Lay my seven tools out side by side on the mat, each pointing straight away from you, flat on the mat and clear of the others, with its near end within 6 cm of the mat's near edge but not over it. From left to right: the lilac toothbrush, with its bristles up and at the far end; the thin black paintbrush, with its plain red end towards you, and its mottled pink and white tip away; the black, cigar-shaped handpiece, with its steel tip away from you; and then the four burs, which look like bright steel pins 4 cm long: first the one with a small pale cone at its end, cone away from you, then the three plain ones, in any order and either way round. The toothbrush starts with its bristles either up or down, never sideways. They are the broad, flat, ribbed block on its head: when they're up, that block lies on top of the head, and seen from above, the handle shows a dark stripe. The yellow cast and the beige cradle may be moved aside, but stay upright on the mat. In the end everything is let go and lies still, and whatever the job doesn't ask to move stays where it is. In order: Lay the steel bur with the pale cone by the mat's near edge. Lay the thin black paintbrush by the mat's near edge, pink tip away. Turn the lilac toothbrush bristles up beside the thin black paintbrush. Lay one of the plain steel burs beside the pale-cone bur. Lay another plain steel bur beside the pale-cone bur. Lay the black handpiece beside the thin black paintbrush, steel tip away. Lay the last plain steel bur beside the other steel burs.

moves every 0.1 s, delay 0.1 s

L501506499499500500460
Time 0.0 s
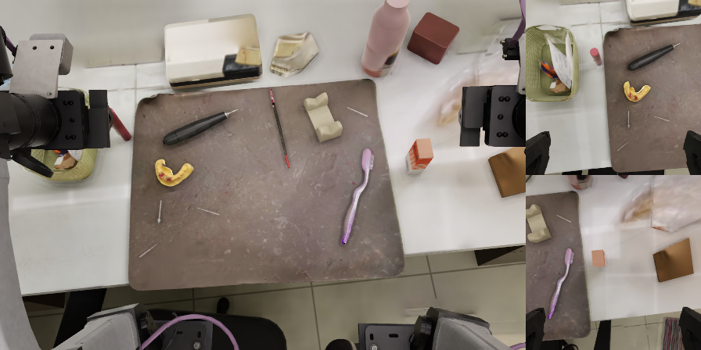C570 R574644321502589546600499497090 L436643323501588547600499500089

L502513498497500500460
L505531495493500500461
L507543493491500501482
L510558491489500501491
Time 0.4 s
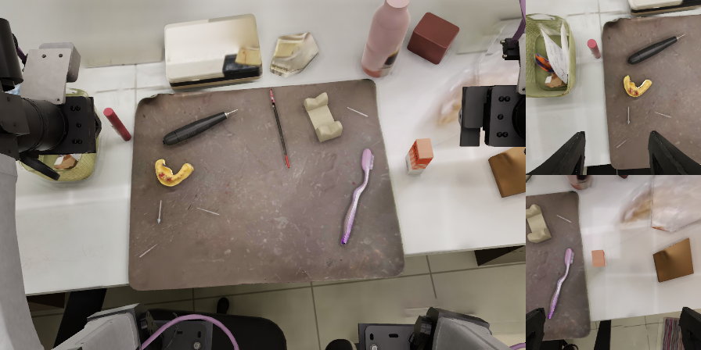C570 R574644321502589546600499497090 L436650322502591542600498499037

L510564491488499501500
L510567492488499502500
L509567494488499502500
L509569496488498502500
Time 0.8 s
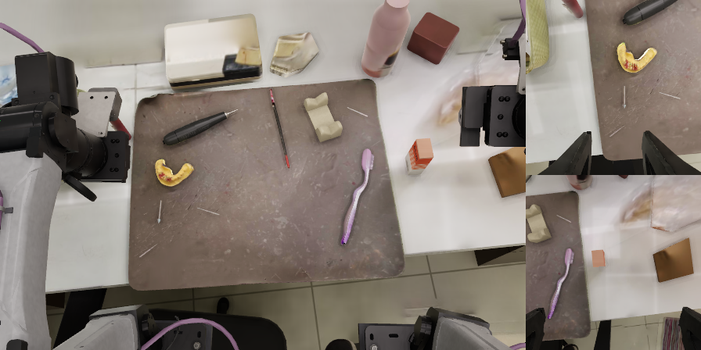C570 R574644321502589546600499497090 L441673317503597524600498498033

L509572496487498502500
L509571496487498502500
L509568497488498502500
L506552500492498502500
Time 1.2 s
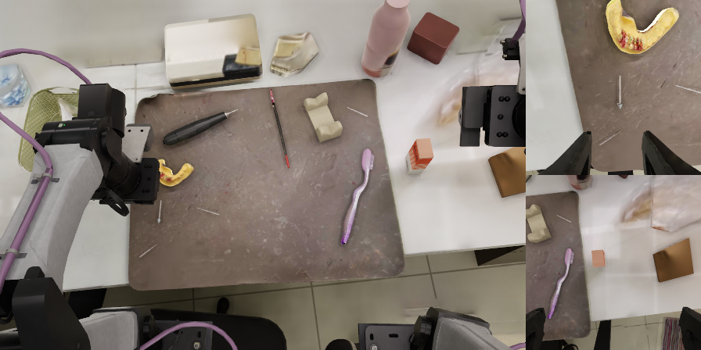C570 R574644321502589546600499497090 L444698313502600506600498498033

L505537501495498501500
L502517503
L501507502
L500502499
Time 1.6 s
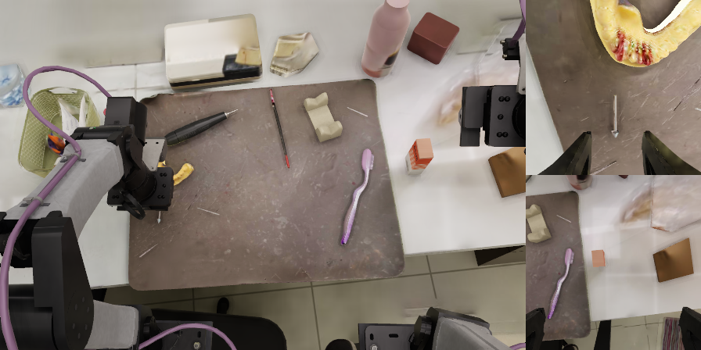C570 R574644321502589546600499497090 L446710314501600501600499499033

L500502496
L501502494497500501500
L501502493497500501500
L500502492496500501500
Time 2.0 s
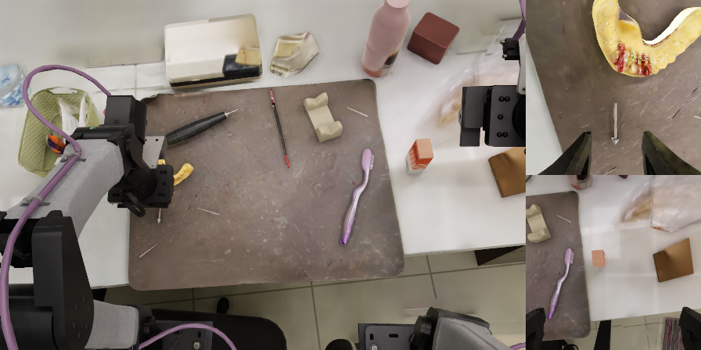C570 R574644321502589546600499497090 L446710315501600503600499499033

L500502492496500501500
L500502492496500501500
L500502492496500501500
L500502492496500501500
L500502492496500501500
L500502492496500501500
L500501492496500500500
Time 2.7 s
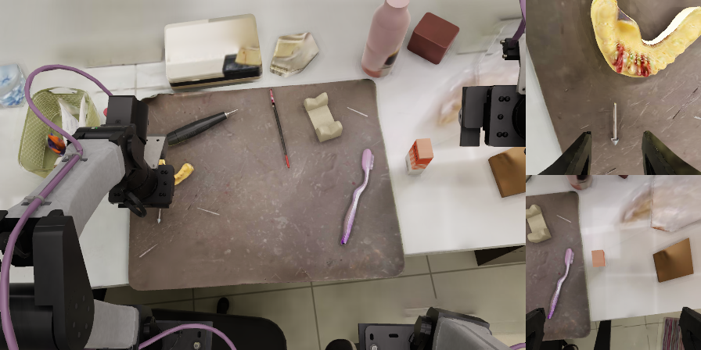C570 R574644321502589546600499497090 L446710315501600503600499499033

L500501494
L500500495
L500500496
L500500496
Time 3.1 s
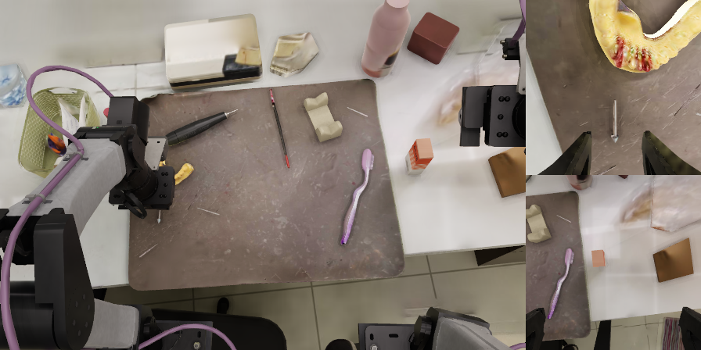C570 R574644321502589546600499497090 L446710314500600501600500499033

L500500496
L500500497
L500500497
L500500497
L500499497
L500499497
L500499497
L500499498
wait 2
L499502498
L499505497
L499507497
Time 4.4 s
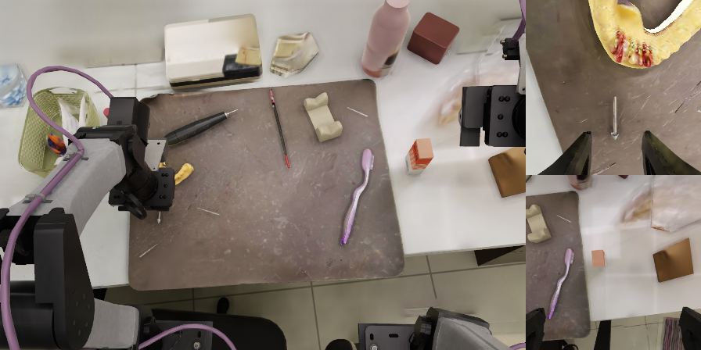C570 R574644321502589546600499497090 L446710313500600500600500499033

L499509497
L499509500
L499508502
L499509503
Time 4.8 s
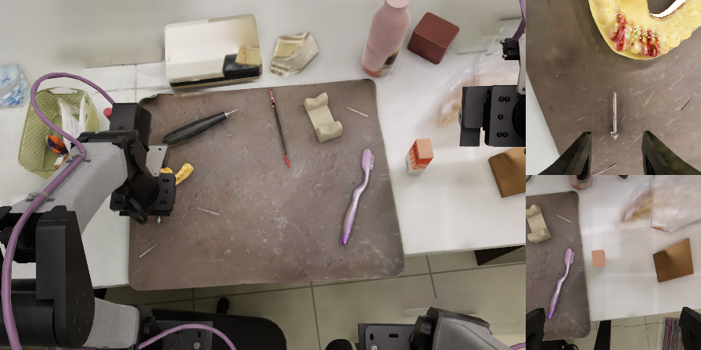C570 R574644321502589546600499497090 L446713311500600498600500499033

L498509503
L498509503
L498509504
L498510504
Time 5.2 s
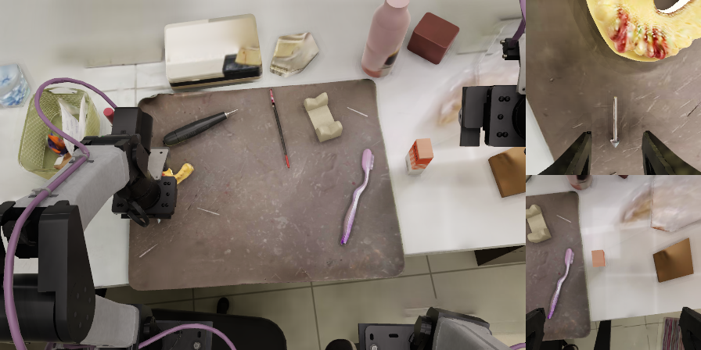C570 R574644321502589546600499497090 L446715311500600498600500499033

L499509504
L499509504
L499509505
L499509504
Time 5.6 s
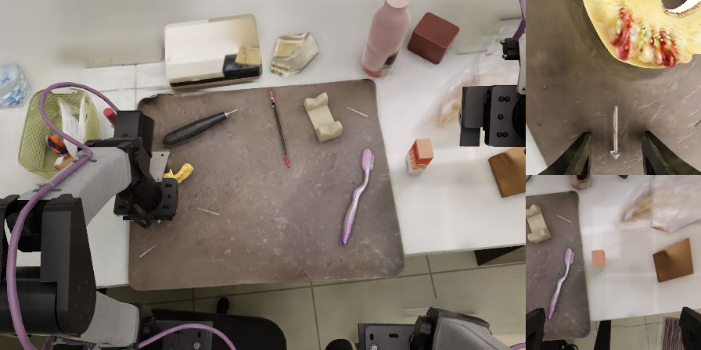C570 R574644321502589546600499497090 L446718311500600498600500499033

L499510504
L500500500500500500500
hold
L500499500
L500498501
L500497501
L500497501
L499495501
L499495501
L500496501501500500466
L500496501501500500466
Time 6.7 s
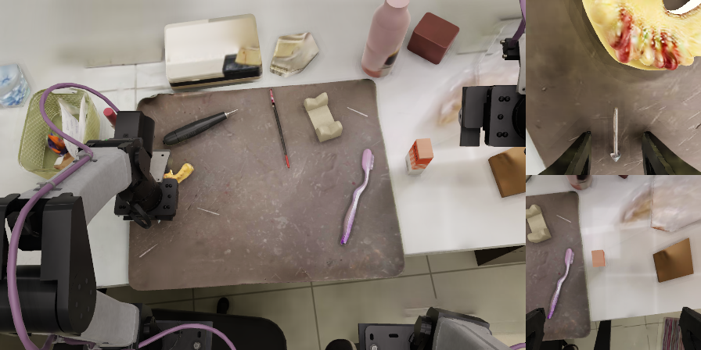C570 R574644321502589546600499497090 L446718311500600498600500499023

L500496502501500500487
L500496503501500500495
L500496503501500500495
L500496503501500500495
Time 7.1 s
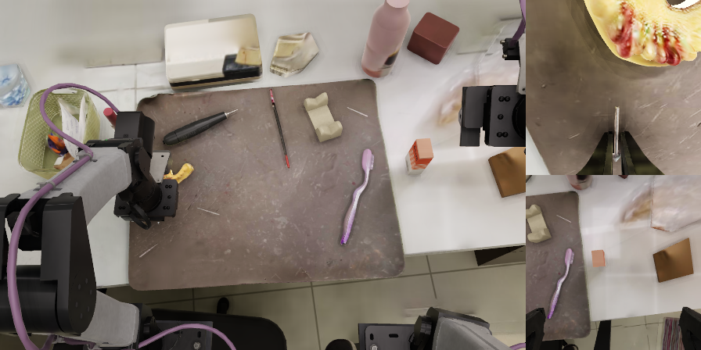C570 R574644321502589546600499497090 L446718310500600497600500499005

L500489504
L500482504
L500466507503500500495
L499452510505500500495
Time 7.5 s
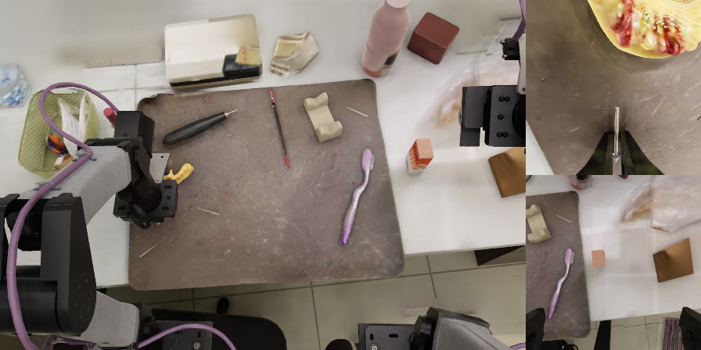C570 R574644321502589546600499497090 L446716310500600495600500499005

L499453510506500500495
L499461506504500500495
L499478499
L499487498
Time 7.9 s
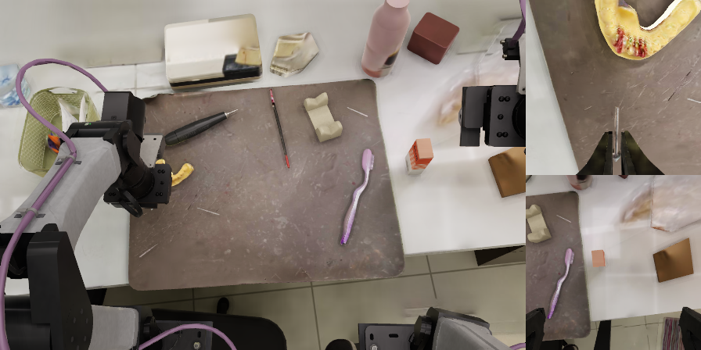C570 R574644321502589546600499497090 L446705313500600500600500499005

L500491500
L500491504
L500491506503500500495
L499491506504500500495
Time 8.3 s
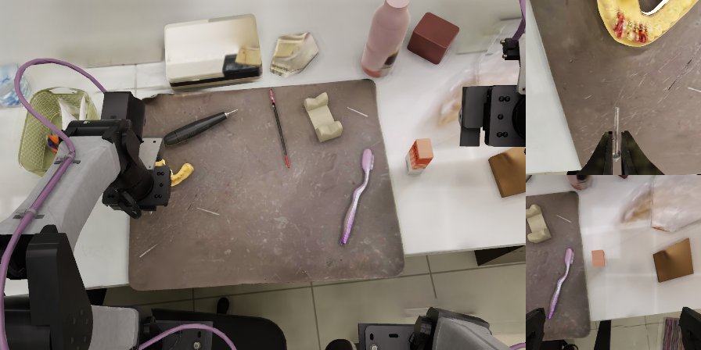C570 R574644321502589546600499497090 L446704311500600497600500499005

L499491507504500500495
L499491507504500500495
L500491507504500500495
L500491507504500500495
L500491507504500500495
L499491507504500500495
L499491507504500500495
L499492506504500500495
L500493505503500500495
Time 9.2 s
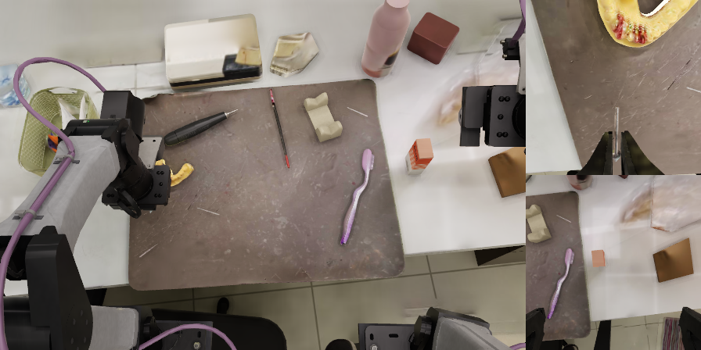C570 R574644321502589546600499497090 L446704311500600498600500499005

L500493505
L500494505
L499494505503500500495
L499494505503500500495
L500494505503500500495
L500494505503500500495
L500494505503500500495
L499494505503500500495
L500494505503500500495
L500494505503500500495
L505492504503507500495
L510491502503513500495
L524489499503530499495
L535487496503545499495
L544489492503557499495
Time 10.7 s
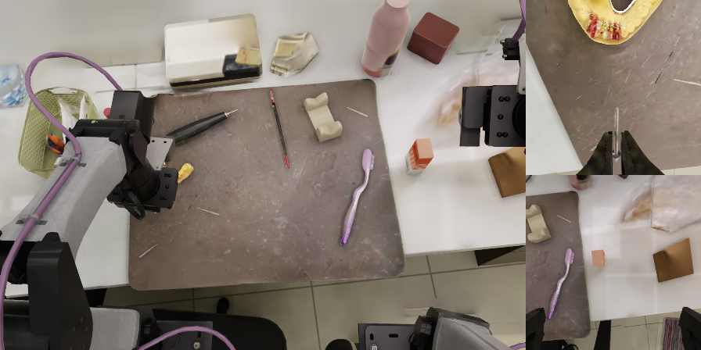C570 R574644321502589546600499497090 L450703311500600498599500483005

L547491490502562499495
L547493489502565499495
L546494489501566499495
L547494490502566499495
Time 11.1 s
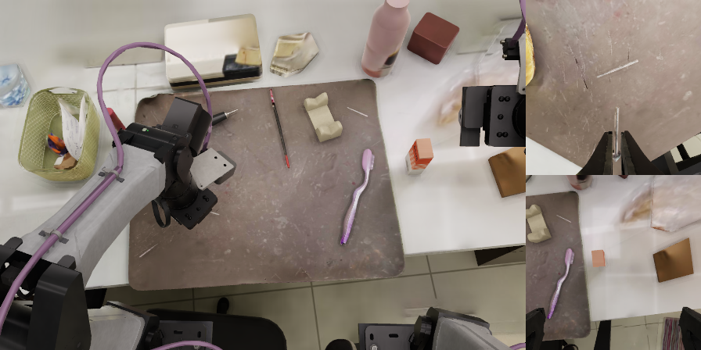C570 R574644321502589546600499497090 L466701307500600499570499428005

L548495492502567499495
L549497491501567499495
L548499491500567500495
L549499491500567500495
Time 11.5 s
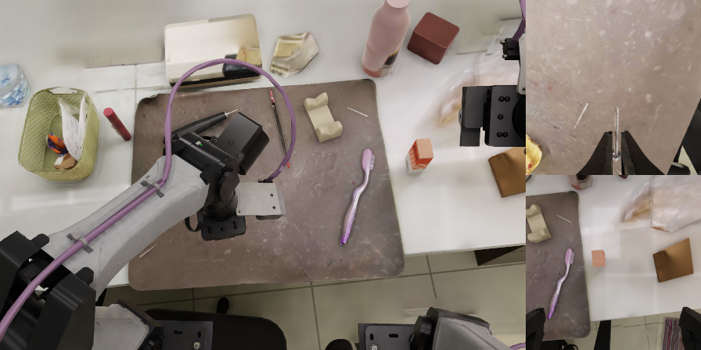C570 R574644321502589546600499497090 L481700303500600500509500400005

L549498492500568499495
L549498491500568499495
L549499490500568499495
L549501488500569500495
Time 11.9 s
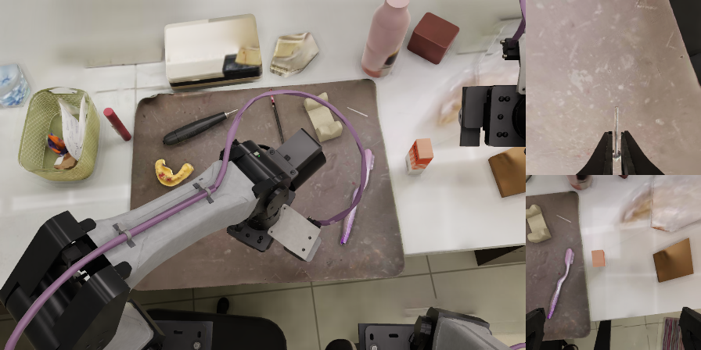C570 R574644321502589546600499497090 L498700300500600500445500417005

L549502488500569500495
L544518489499564501495
L539533491499559501495
L524543495499540500495
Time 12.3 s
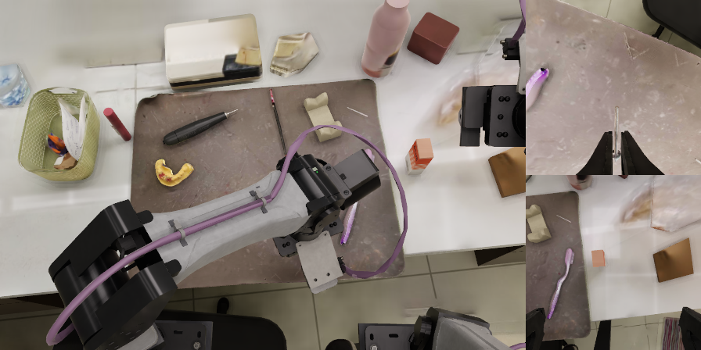C570 R574644321502589546600499497090 L513702295499600500405499467005

L516542499500525498495
L509532502501513497495
L506526501500507498495
L505520501500504498495
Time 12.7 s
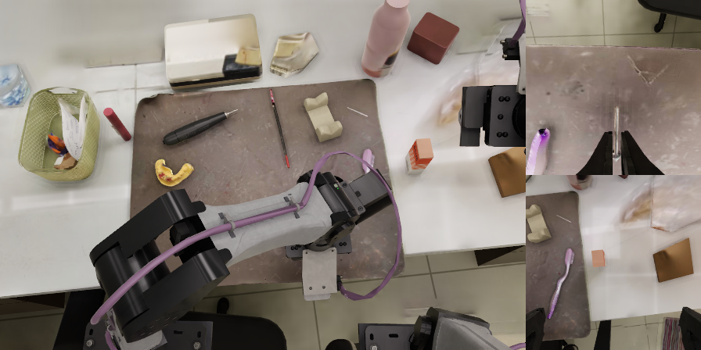C570 R574644321502589546600499497090 L517714295498600500400498492005

L503517500500503499495
L501512499
L500509498
L499508497
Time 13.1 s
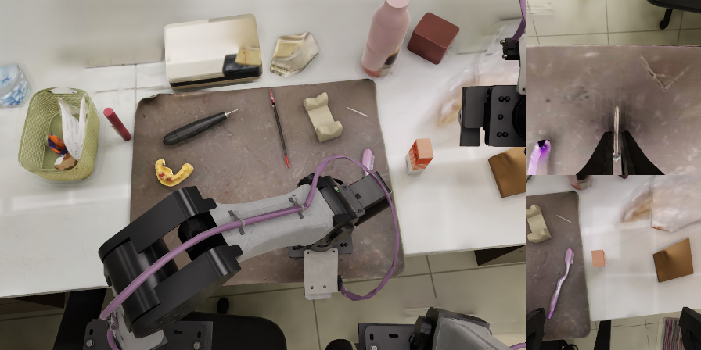C570 R574644321502589546600499497090 L518717295499600501400500493005

L498507497
L497507496
L497507496
L497507496
L497507496
L497507496
L497507496
L497507496
L497507496
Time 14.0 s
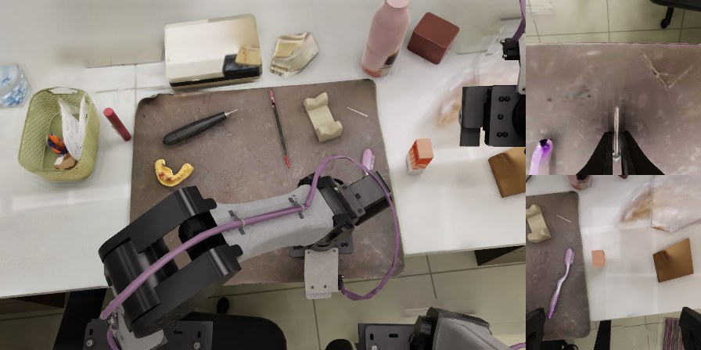C570 R574644321502589546600499497090 L519717296500600502400500494005

L498506497
L499505497
L499505497
L499505497
L499505497
L499505497
L499505497
L499504497
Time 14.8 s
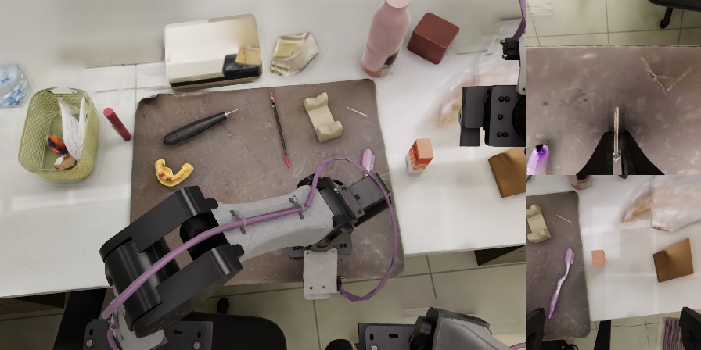C570 R574644321502589546600499497090 L518718295499600501400499494005

L499502498
L500502498
L500502498
L500502498
L500502498
L500499498499500500514
L500497498
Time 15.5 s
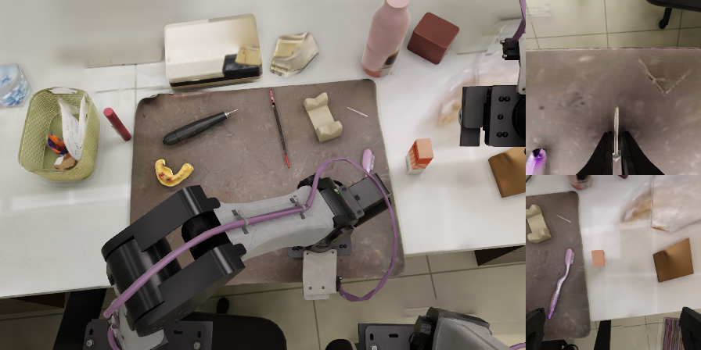C570 R574644321502589546600499497090 L518718295499600501400499495006

L500497498499500499512
L505497498499500497500
L506497498498500497500
L506497498498500497500
L506497498498500497500
L506490498499500497500
L506483498499500497500
L505463501499495497515
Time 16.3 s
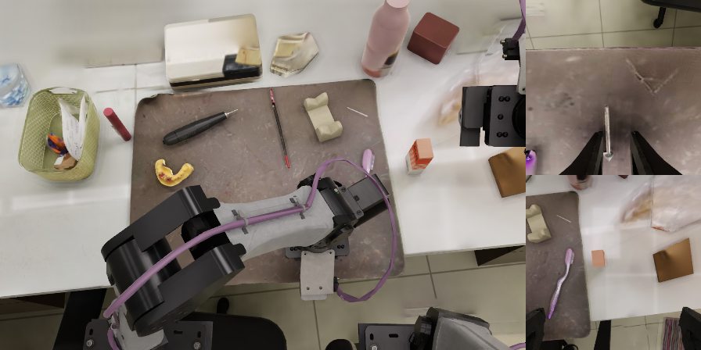C570 R574644321502589546600499497090 L516718295496600501400496495018

L504442505499490497514
L501438519500470496508
L495444530501451496500
L485465537499436498500
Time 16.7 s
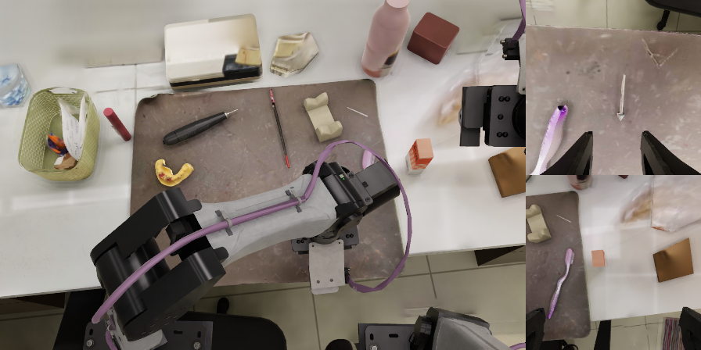C570 R574644321502589546600499497090 L519707298499600501402499483032

L481479538498430500500
L484486537498428500500
L488491537498427500500
L489493538499426499500
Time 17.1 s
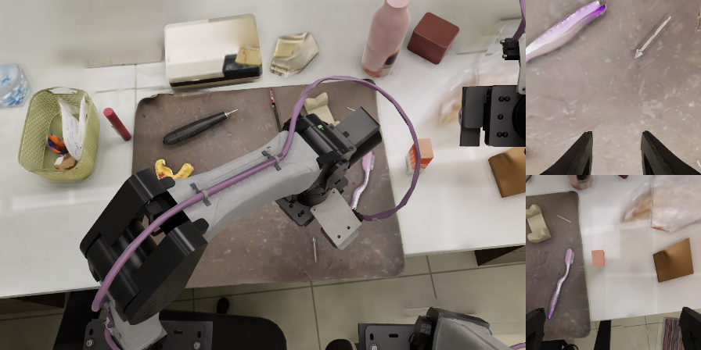C570 R574644321502589546600499497090 L514701311499600501432500426032

L490493539500425499500
L490492541500425498500
L490491542500424498500
L490491542500424498500
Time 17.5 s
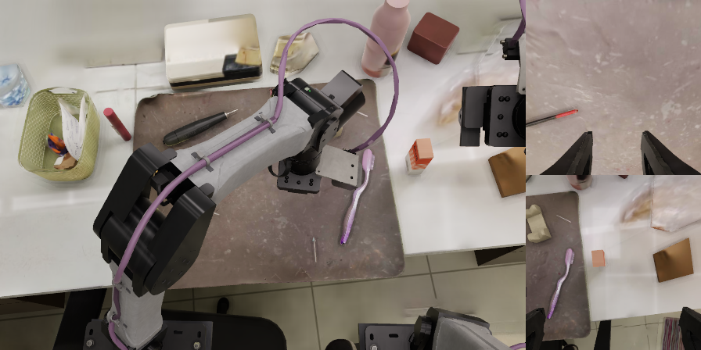C570 R574644321502589546600499497090 L511702322499600500487500401032

L489491541500424499500
L489492541500424499500
L489492541500424499500
L488493541500424499500
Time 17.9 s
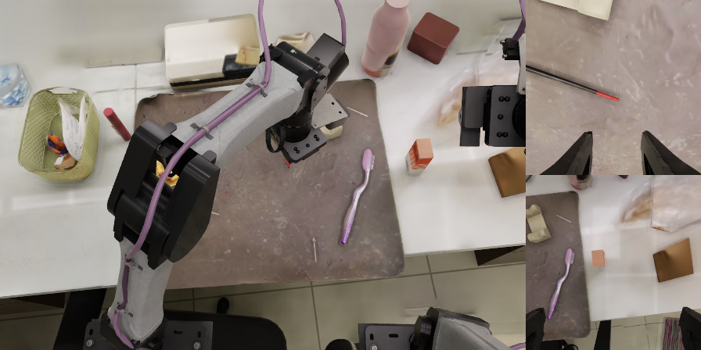C570 R574644321502589546600499497090 L507701337500600500563500422032

L487493541500424500500
L486501539500426500500
L486509537500427500500
L488517524499446501500
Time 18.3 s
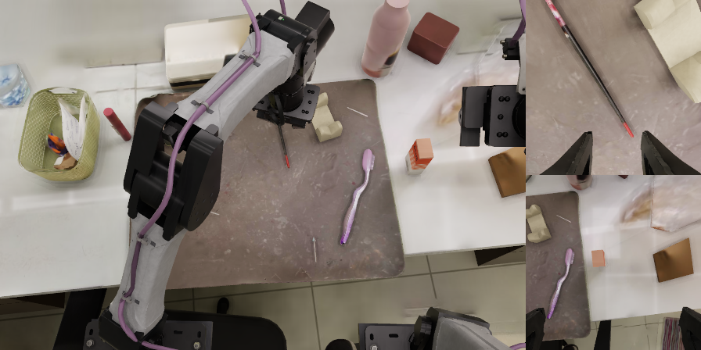C570 R574644321502589546600499497090 L505703350500600501598500481032

L492520515500463501500
L496511508501479500500
L498502508503488499500
L498498507503493499500
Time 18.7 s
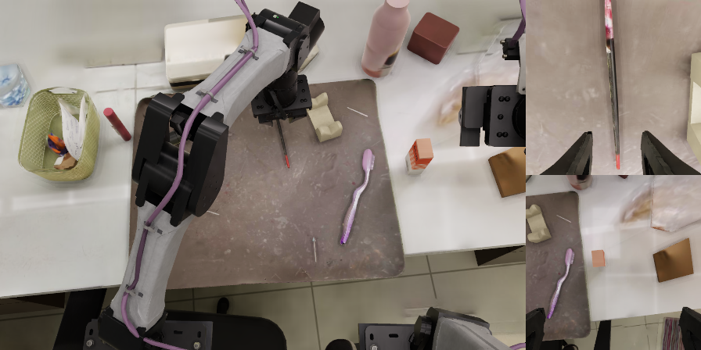C570 R574644321502589546600499497090 L503709353500600498599501516032

L498497506502495500500
L498496505502496500500
L497496505502496500500
L497496505502497500500
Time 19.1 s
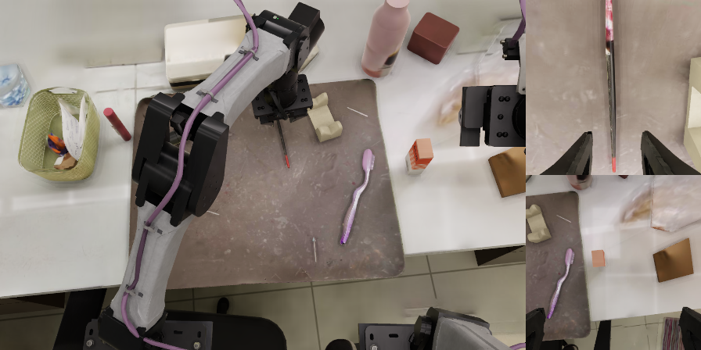C570 R574644321502589546600499497090 L503710354500600499598500519032

L497496505502497500500
L497496505502497500500
L497496505502497500500
L497496505502497500500
L497496505502497500500
L497496505502497500500
L497496504
L497496504
